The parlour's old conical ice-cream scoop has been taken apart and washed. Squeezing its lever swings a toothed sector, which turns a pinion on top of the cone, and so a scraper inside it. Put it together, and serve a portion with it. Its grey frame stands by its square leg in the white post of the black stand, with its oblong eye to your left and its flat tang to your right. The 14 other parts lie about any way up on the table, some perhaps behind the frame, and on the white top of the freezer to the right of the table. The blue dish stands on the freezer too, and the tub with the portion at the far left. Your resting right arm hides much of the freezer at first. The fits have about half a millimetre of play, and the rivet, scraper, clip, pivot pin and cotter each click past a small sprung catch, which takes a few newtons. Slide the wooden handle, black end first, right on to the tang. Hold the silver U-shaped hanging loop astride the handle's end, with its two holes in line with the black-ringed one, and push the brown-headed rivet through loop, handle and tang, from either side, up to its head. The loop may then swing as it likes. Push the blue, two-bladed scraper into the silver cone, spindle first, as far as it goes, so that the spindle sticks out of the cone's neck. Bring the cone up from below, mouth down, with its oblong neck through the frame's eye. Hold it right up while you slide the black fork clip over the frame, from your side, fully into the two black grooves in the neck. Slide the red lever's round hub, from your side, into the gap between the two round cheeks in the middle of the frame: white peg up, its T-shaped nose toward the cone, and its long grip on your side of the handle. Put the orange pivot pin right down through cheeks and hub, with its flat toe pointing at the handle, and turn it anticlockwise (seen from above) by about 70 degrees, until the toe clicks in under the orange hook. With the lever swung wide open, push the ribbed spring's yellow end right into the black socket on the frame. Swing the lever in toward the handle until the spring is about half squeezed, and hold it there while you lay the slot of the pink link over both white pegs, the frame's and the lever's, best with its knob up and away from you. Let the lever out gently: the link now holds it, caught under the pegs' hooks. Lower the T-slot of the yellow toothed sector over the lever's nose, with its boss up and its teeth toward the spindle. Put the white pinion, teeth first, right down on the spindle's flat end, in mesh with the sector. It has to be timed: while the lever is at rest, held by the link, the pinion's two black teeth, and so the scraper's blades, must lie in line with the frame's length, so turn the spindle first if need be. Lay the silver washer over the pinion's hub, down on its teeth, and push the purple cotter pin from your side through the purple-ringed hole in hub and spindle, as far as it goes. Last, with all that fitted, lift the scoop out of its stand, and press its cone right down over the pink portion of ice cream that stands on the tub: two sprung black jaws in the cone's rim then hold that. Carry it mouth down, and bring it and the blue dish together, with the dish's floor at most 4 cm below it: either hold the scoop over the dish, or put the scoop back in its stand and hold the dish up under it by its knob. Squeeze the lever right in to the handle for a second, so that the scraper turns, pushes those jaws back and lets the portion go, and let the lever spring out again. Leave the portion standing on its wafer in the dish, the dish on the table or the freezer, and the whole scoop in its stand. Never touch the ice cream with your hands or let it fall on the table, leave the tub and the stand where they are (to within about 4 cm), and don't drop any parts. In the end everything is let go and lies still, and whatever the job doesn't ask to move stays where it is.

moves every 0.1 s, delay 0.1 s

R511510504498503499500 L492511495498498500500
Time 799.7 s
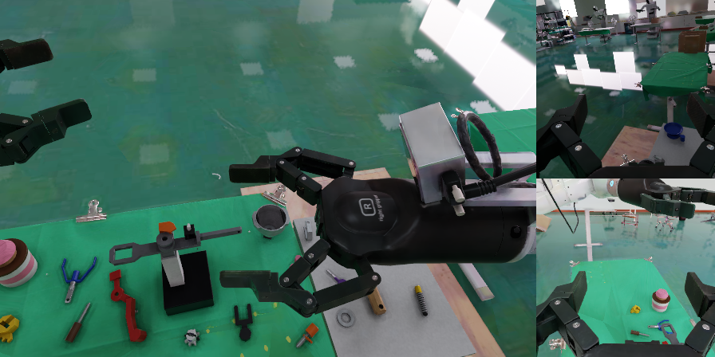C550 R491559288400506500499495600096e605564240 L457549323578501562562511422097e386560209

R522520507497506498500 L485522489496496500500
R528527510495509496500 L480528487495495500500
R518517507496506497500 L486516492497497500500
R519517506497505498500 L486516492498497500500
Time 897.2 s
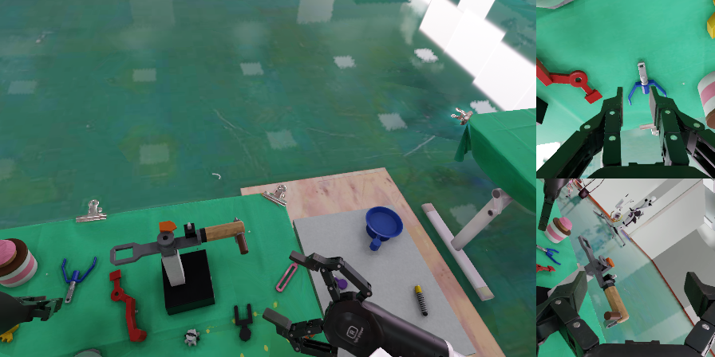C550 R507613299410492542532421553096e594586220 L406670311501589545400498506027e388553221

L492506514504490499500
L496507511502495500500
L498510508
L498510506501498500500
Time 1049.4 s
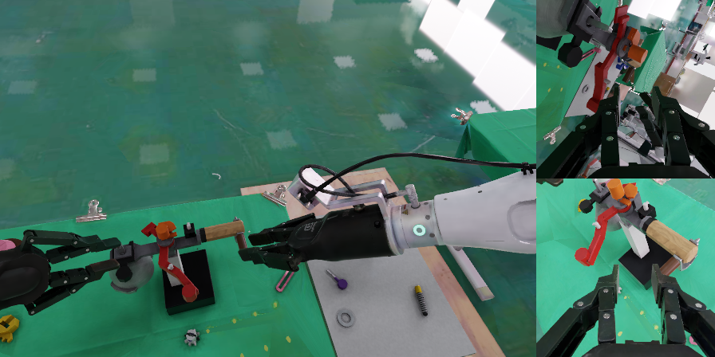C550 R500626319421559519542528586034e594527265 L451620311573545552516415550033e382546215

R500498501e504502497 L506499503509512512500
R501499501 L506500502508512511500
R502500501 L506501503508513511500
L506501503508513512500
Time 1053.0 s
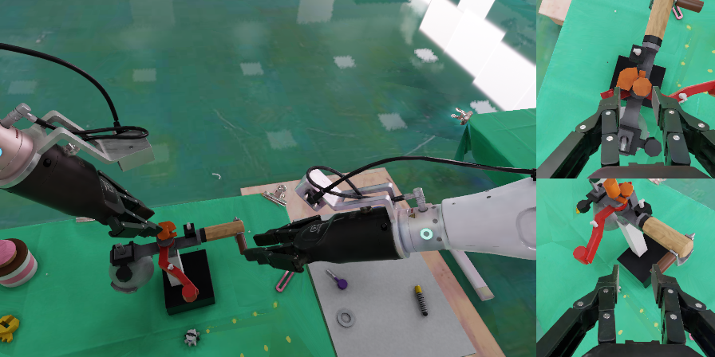C550 R501626319421558520543529586034e596528263 L459625328538589525554500416033e419523252

L504505498
L507510497
L504508498
L501507500
L502508502
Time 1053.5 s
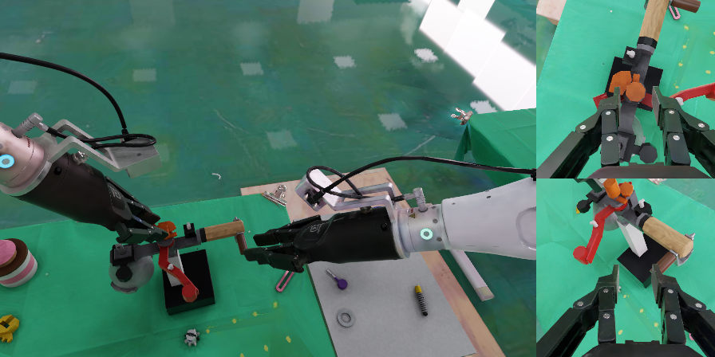C550 R501626319421558520543529586034e596528263 L461627327539589525554500416033e419524252

L503509501
L502505501
L502503502
L502505503
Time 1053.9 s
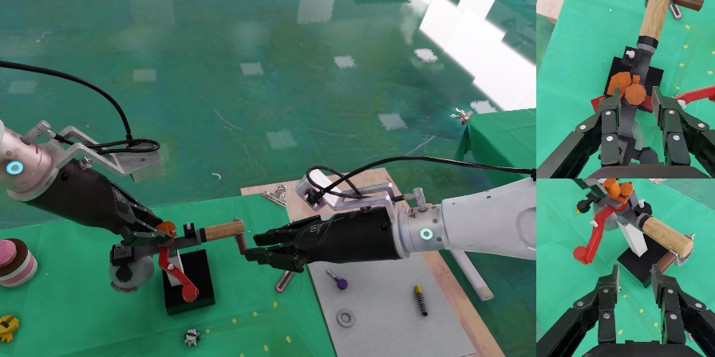C550 R501626319421558520543529586034e596528263 L462630327538589524554500416033e420525253

L503507502
L503505502
L503502502500500500475
L502500501500500500475
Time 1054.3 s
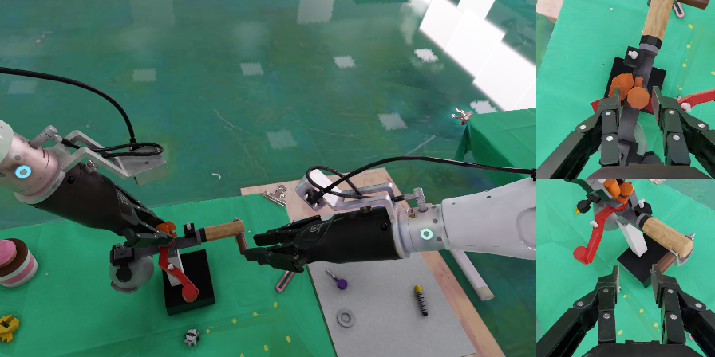C550 R501626319421558520543529586034e596528263 L463632328538589525554500416029e421527253

L502500499500500500483
L501500499500500500488
L501500500500500500488
L501500500500500500488
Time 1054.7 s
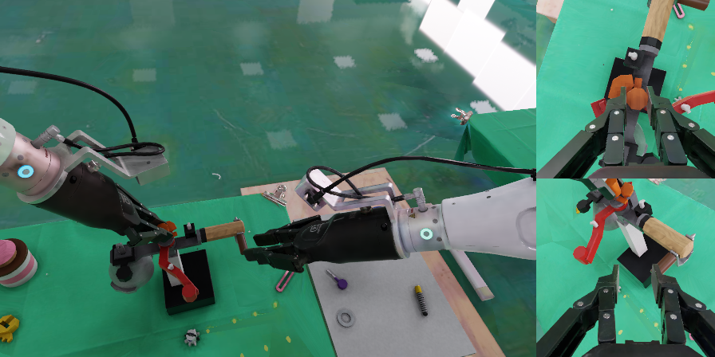C550 R501626319421558520543529586034e596528263 L463632328538589525554500416021e421527253

hold
hold
L500500500500492500490
L500500500500484500490
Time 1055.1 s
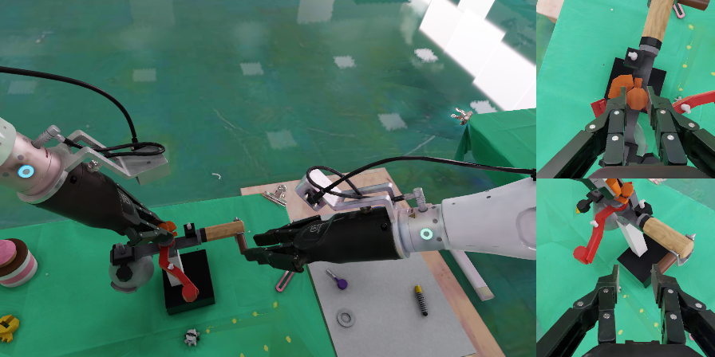C550 R501626319421558520543529586034e596528263 L463632328538589525554501416021e421527253

L500500500501483500490
L500500500501483500490e486484492
L500500500501483500490e494484495
L500500500501484501490
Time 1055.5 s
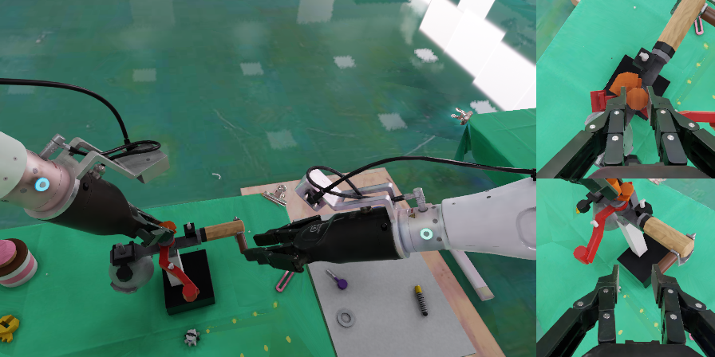C550 R501626319421558520543529586034e596528263 L463632328529589534577499436021e413517249

L500500500501484501490
L500500500501484501490
L500500500501484501490
L500500500500484501490e528481506
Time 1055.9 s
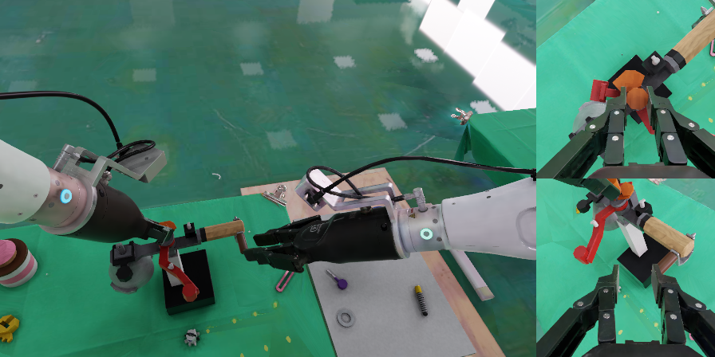C550 R501626319421558520543529586034e596528263 L462632328521589541590499457021e417509250

L501500500500484501490e519494505
L501500501501484501490
L501500500501484502490
L500500500500484501490
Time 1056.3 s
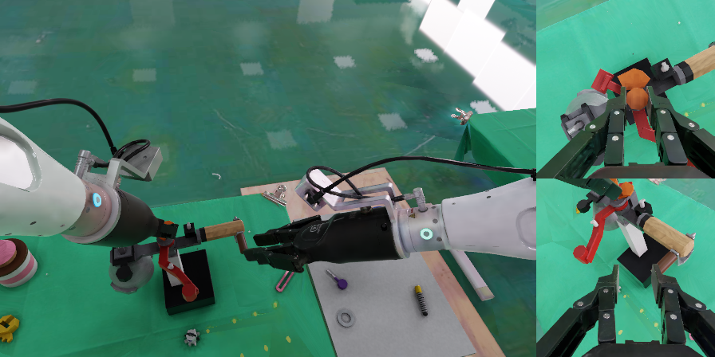C550 R501626319421558520543529586034e596528263 L462632328509589545599498483020e425505252

L500500500500491501490
Le498511501
hold
hold
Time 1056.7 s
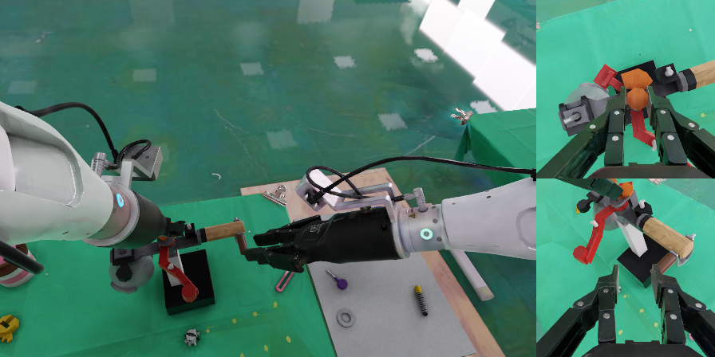C550 R501626319421558520543529586034e596528263 L462632328501589546600500497020e425513253

hold
hold
L500500500500494500490
L500500500500488500490
L500500500500492500490
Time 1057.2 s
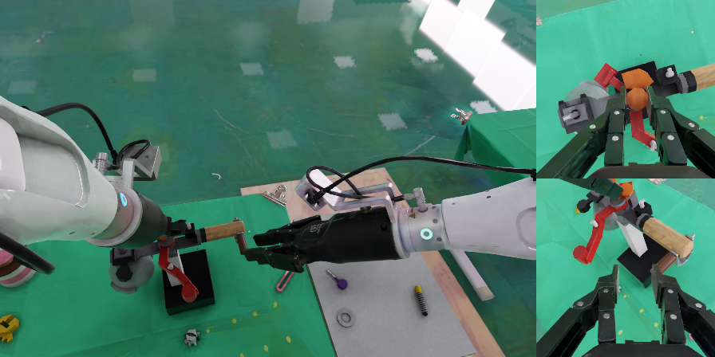C550 R501626319421558520543529586034e596528263 L462632328500589546600499501020e425515254

hold
hold
hold
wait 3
R513507500500503500496 L500500501500500500514
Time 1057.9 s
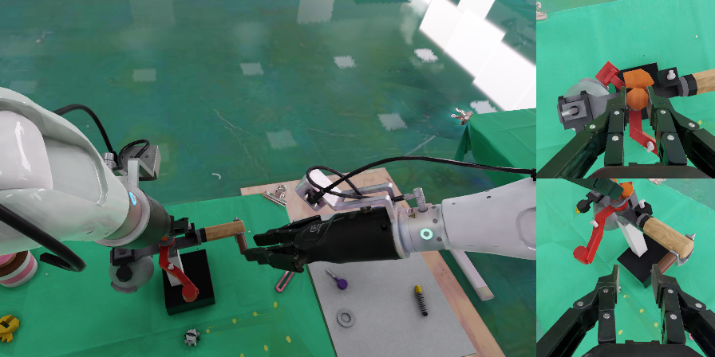C550 R501626319421558520543529586034e596528263 L462632328497589545600500507021e425523255

R526514500500506500500 L500500501500500500513
R535520500500509499500 L500500500500500500511
R521511501500506499500 Le497510499
R521510500500506500500 L500496499e496509499
